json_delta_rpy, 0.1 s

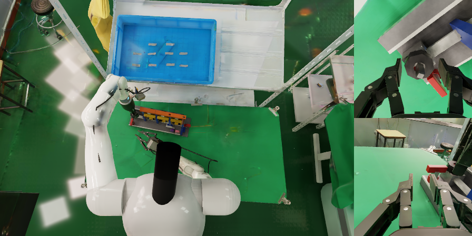R 341 186 76, 56 82 -14, 82 -52 23, 25. L 470 222 71, -2 -1 -100, -73 -68 2, 54. Camera 40 -42 1347, 30 -1 -95, -1 -100 1

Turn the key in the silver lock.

{"right": {"grip": 0.27}, "left": {"position": {"x": -0.2, "y": -0.4, "z": 2.9}}}
